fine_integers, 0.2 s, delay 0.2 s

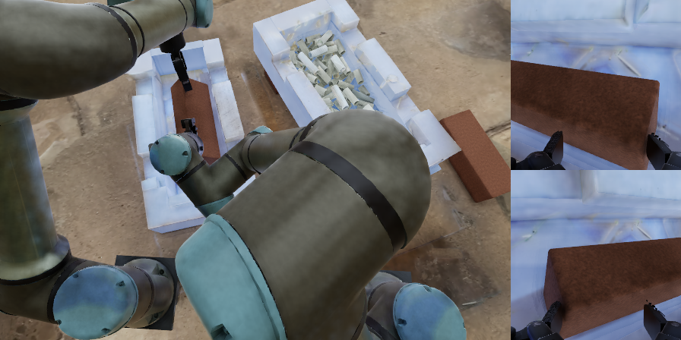R 403 204 147, 47 9 -88, 87 15 48, 80. L 609 259 140, -44 -18 -88, 82 33 -47, 80. Camera 75 0 925, 31 3 -95, 5 -100 -2
40296,20439,14651,17812,21295,5439,8014,60872,25916,13973,-15717,-23263,5899,8036

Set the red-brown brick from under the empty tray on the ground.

41080,18447,14804,17825,21210,5509,8016,61190,23998,13956,-15709,-23221,5949,8021
